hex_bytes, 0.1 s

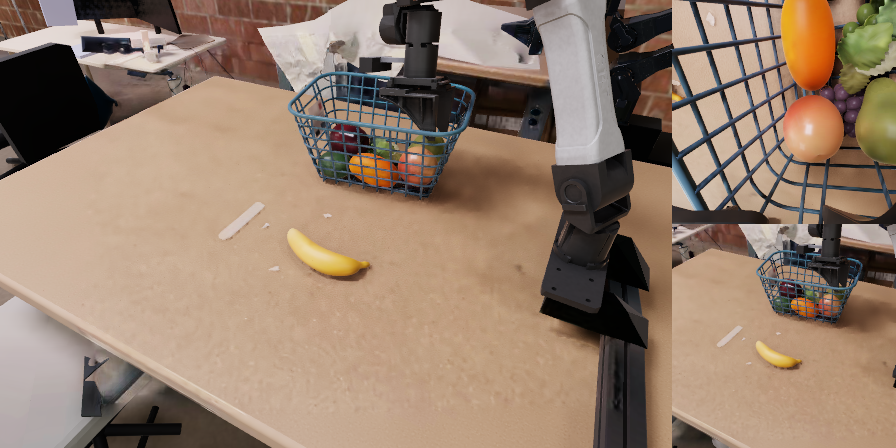R 179 357 704, -3 96 -27, 49 25 84, 74. Camera 515, -1 63 78, 100 2 0

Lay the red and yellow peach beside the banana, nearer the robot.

83A8177F67BC8507BA00F
